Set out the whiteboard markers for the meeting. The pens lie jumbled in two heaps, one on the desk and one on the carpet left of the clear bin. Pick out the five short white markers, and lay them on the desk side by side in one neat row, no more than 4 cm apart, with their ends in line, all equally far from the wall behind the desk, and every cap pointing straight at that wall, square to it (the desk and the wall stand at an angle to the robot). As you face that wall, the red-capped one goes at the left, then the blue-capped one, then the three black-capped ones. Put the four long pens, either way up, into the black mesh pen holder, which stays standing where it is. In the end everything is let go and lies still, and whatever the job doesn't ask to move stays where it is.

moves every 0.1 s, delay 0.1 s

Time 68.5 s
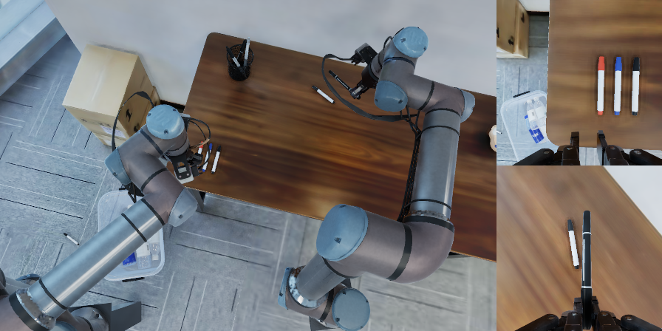C572 R591750392495600507583501555012 L452758328500600500599500483022

R442480524481569494490 L395534472500488500500
R439480524479572496490 L394540471500487500500
R437479524479573500490 L395547471500486500500
R436479524478574502490 L397553471500485500500
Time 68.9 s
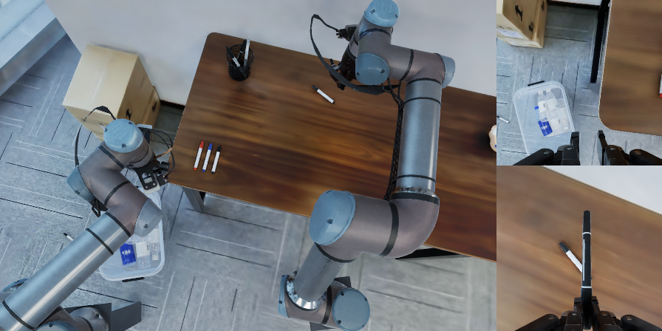C572 R577744398499600492600501500012 L428766321500600500600500493022

R435479524479574506490 L400559472500484500500
R435479524479574509490 L403564473500483500500
R435480525481574512490 L406569474500483500500
R435480525483574515490 L409573474500482500500
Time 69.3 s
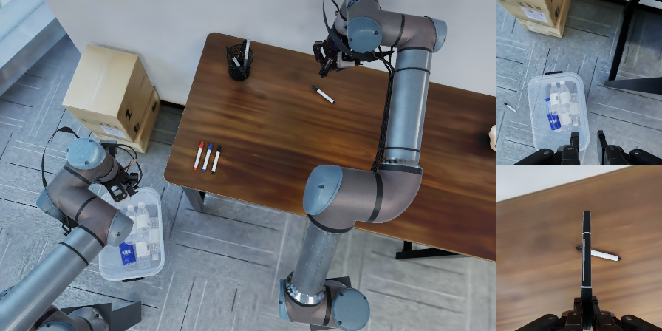C572 R563739403487597482585502448012 L407778316500600500600500504022

R434479527486574518490 L412577475500482500500
R435479528489573520490 L415581475500481500500
R436478529492573521490 L418585476499481500500
R437476529495573522490 L421588476499481500500
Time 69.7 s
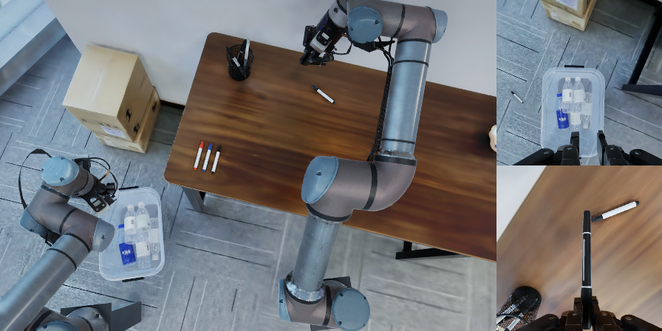C572 R547734409463592486538502408012 L385796310500600500598499520022

R437475529499573523490 L423589477499480500500
R437475529502573523490 L425591477499480500500
R436475528506573522490 L426591477500480500500
R436475527509574522490 L426592477500480500500
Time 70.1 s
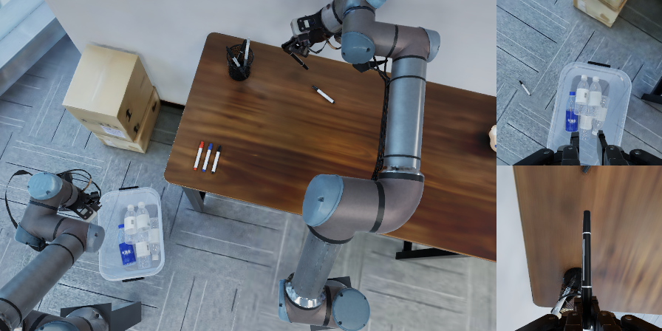C572 R533729417448584513478502402012 L367817305500600500594500535022

R435474528513576521490 L427592476500480500500
R434472528516579520490 L427592476500480500500
R436472528519577517490 L428593476499480500500
R438471527521576516490 L429594477499481500500
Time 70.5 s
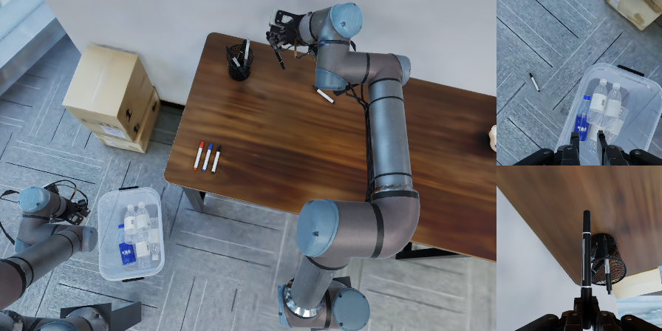C572 R518724424456575549428503431012 L347842300500600501585499552022

R448473522519565513490 L431596477499481500500
R458476517517553511490 L433597479500482500500
R471485510512536508490 L435599480500483500500
R483491505508521505490 L437601480500483500500
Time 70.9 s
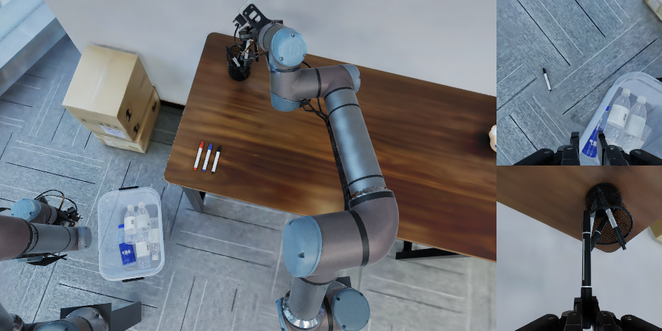C572 R506718429482563575403502476012 L331865295500600500576500565022

R491495503505511503490 L441603481500484500500
R496499502502505501490 L443604481500485500500
R498501502 L447606482500486500500
R499502501 L450608482500487500500
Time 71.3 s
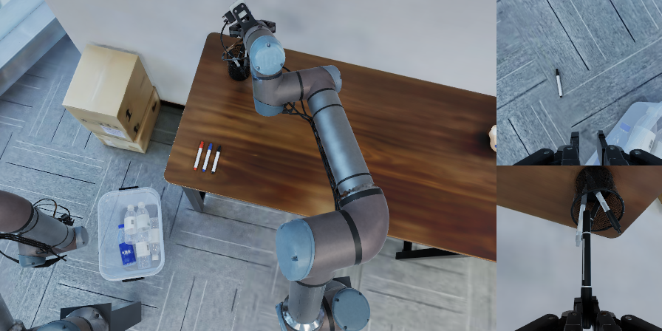C572 R504717429488560579401500485012 L318886292500600500568500574022

R500502501 L455610484499489500500
R500502501 L459612485499490500500
L464609486499492500500
L469607487500493500500
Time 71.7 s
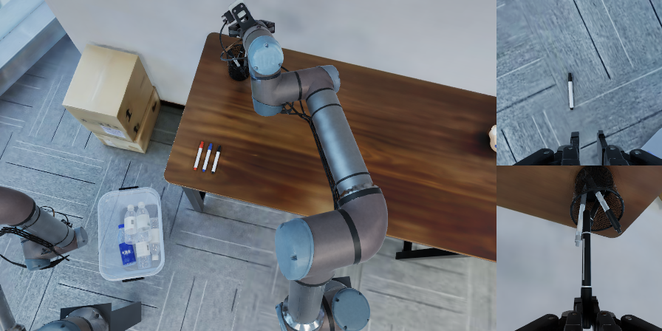C572 R504717430489560579401500485012 L307912289500600500560500580022

L477588489500495500500
L483571491500496500500
L490547494
L495529495
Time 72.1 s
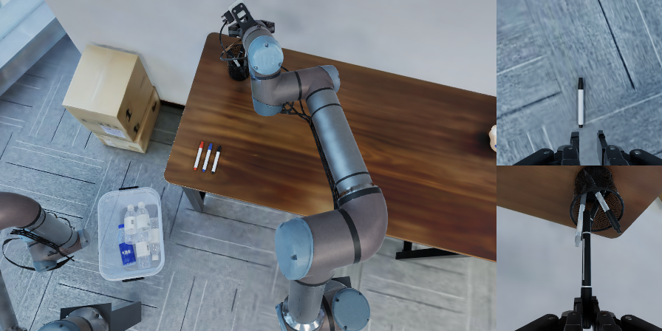C572 R504717430488560579401500485012 L300935286500600500556500583022

L498516496
L499508497
L500504497
L500503497
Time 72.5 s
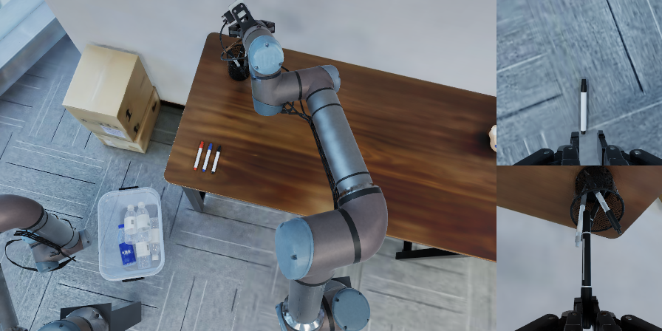C572 R504717430488560579401500485012 L299939286500600500556500583022

L500502497
L500501498
hold
hold
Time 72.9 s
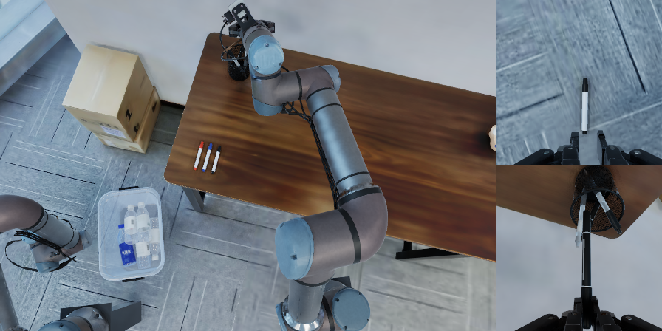C572 R504717430488560579401500485012 L299939285500600500555500583022

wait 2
R500503499506500501490 L496508503
R500507498511500502490 L492517506
R501524497517500503490 L486536511
R501540496521500503490 L481552514
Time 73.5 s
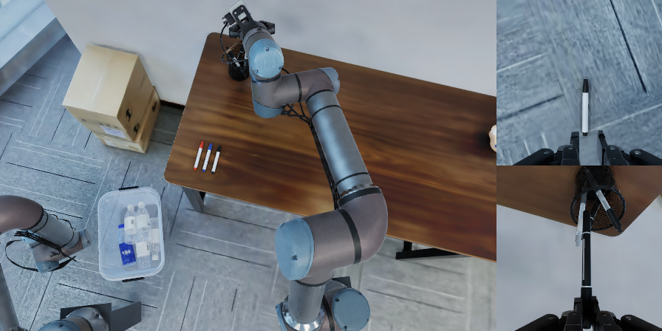C572 R504719430488555582401500485012 L298942286500600500555500583022

R500554496517500502490 L482556513
R500567497512500501490 L485554510
R500564497506500501490 L490545507
R500558498 L494537504
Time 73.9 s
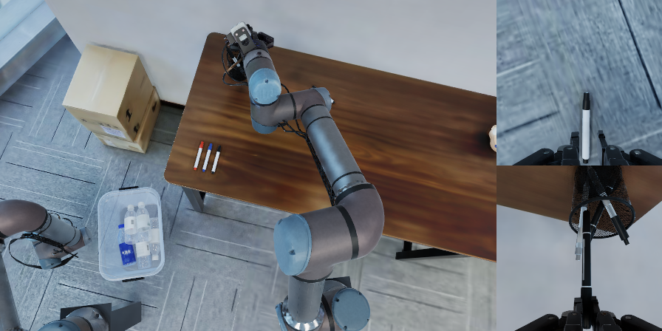C572 R504729429487544589401500485012 L294953289500600500555500583022

R499547499 L497527502
R499539499 L499520501
R499529500 L500513500
R499522500 L500508500
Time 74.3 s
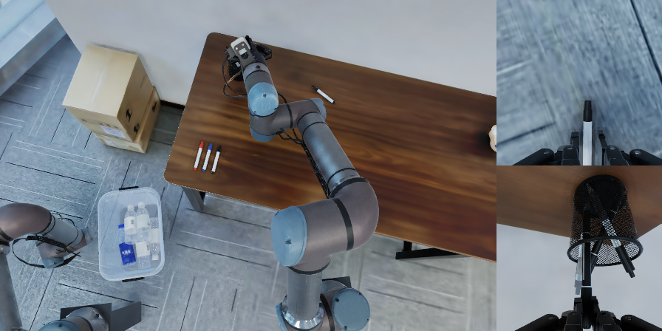C572 R505740429487542590401500486012 L293961289500600500555500583022

R499515500 L500504500
R499510500 L500502500
R499507500
R499505500
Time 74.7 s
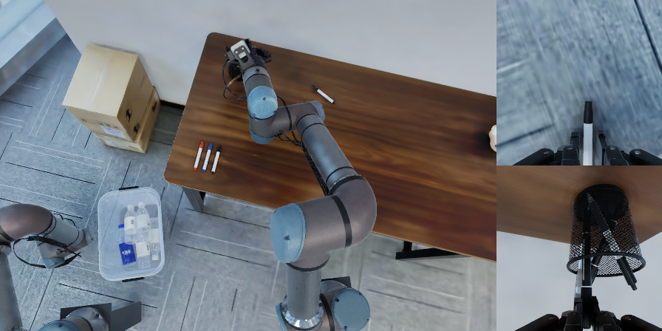C572 R505744429487542590401500486012 L293962289500600500555500583022

R499504500
R499503500
hold
hold
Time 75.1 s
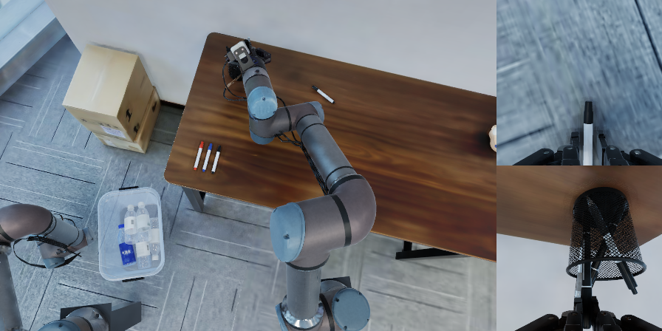C572 R504745429487543590401500485012 L293962289500600500555500583022

hold
hold
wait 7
R500499500500500500518 L500500500500500501478
R500498500500500500518 L500500500500500501478
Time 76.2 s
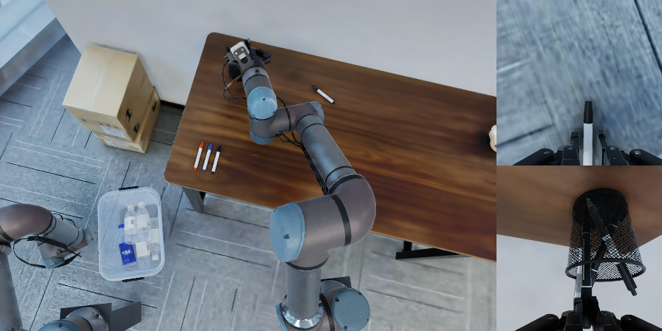C572 R504745429487543589401500485012 L293962289500600500555500583022

R500498500500500500518 L501500500500500501478
R500498500500500500518
R501493493501500500516 L501498499500500500490
R502489487 L501495499500500500491
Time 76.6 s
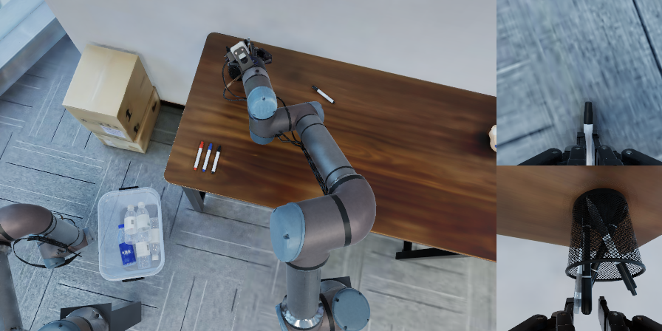C572 R504745429487543589401500485029 L293962290499600500555500583009

R504474472498500499500 L500486499500500500491
R506461458496500499500 L499477501
R506451456491500498500 L501455500
R506445457487500498500 L502436499
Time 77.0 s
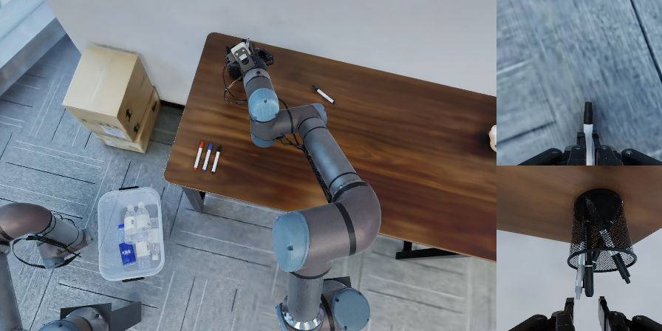C572 R505737422487544589401500485029 L293958289499600500555500583009

R505452466487500498500 L505419497
R504461475488500499500 L507407495
R502473484492500499500 L507418495
R501484490495500500500 L507431495
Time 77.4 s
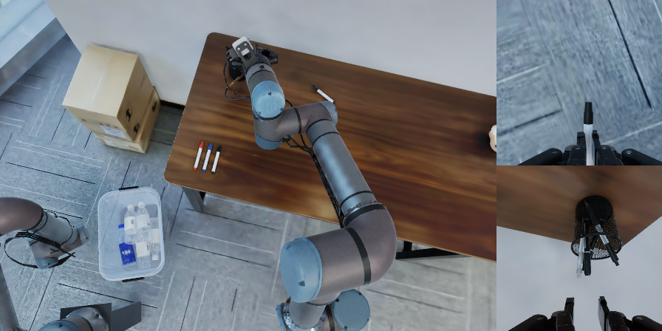C572 R507727415488553584401500485029 L294942289499600500555500583009

R500491495 L505454497
R500496498 L503472498
R500498499 L501485499
L500492500
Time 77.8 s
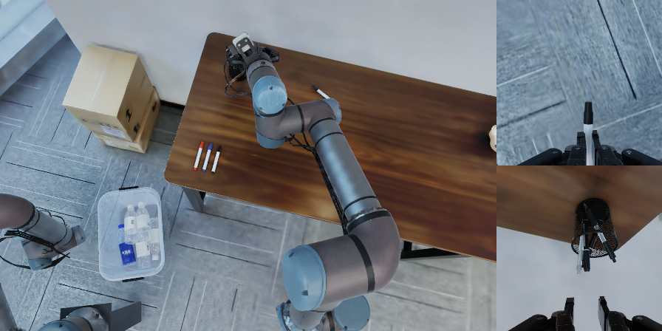C572 R507724413488555582401500485029 L296929288499600500555500583009

L500496500
L500498500
hold
hold
